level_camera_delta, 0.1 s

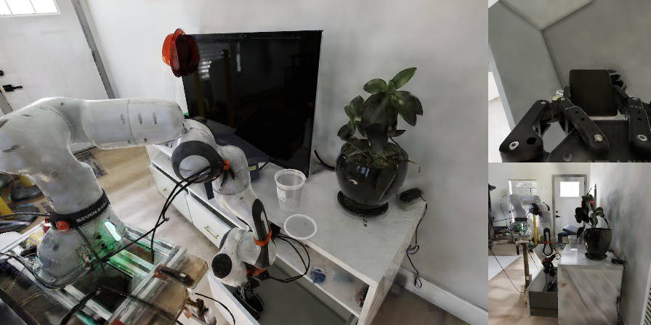R -54 940 591, 22 89 40, 34 31 -89, 59. Camera 1168, -4 52 85, 100 9 0

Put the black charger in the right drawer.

R492526501496502505459
